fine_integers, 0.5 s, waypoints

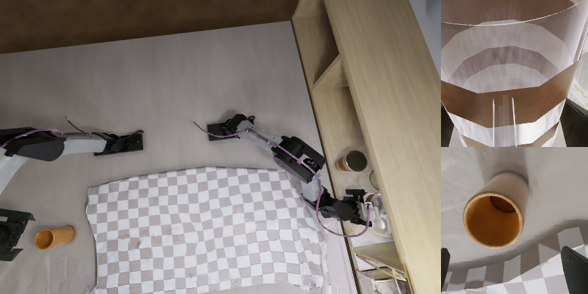R 313 -484 155, 0 -44 -90, -95 28 -13, 87. L 385 728 25, 2 100 -2, 100 -3 -5, 79. Camera 284 163 907, -22 3 -97, 13 99 0
31325,-48413,15544,16664,-22871,5238,8653,38532,72842,2466,-12640,-11728,-11821,7878

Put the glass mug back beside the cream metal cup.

31320,-48412,15545,16662,-22875,5234,8700,38732,73445,2283,-12501,-11720,-11978,3760
